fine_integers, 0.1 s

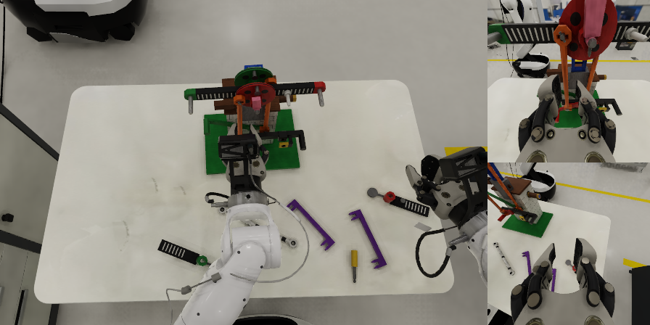R 435 -307 239, 87 32 -37, 32 -95 -5, 33. L 539 33 241, 100 0 -1, 0 -100 0, 26. Camera 186 53 897, 39 -2 -92, -6 -100 0
43514,-30678,23913,-24059,-3542,-16073,3285,53908,3267,24117,22281,-31,22080,2563

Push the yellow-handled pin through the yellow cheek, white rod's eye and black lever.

41860,-29350,22468,-25587,-2915,-14420,3200,51121,4359,24007,22251,-312,21872,2570
